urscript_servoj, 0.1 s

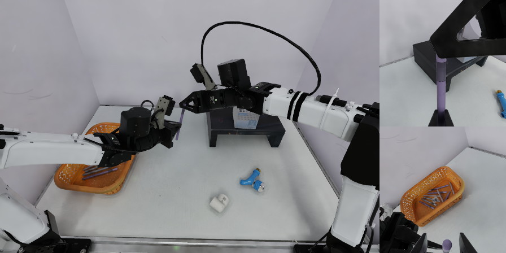R joints 44 108 98 -16 -24 17, 357 32 304, 31 86 -40, 77 -48 -43, 32. L joints -50 87 52 21 -10 -7, 326 56 237, 74 -62 -25, -62 -78 7, 7. Camera -169 10 668, 75 1 -66, 2 -100 1
servoj([0.7611, 1.8786, 1.7144, -0.2808, -0.4259, 0.2946]) # right
rq_move(167) # right
servoj([-0.8759, 1.5245, 0.8995, 0.3678, -0.1730, -0.1300]) # left
rq_move(236) # left

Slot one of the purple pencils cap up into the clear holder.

rq_move(180) # right
servoj([-0.8738, 1.5261, 0.9008, 0.3603, -0.1674, -0.1241]) # left
rq_move(255) # left
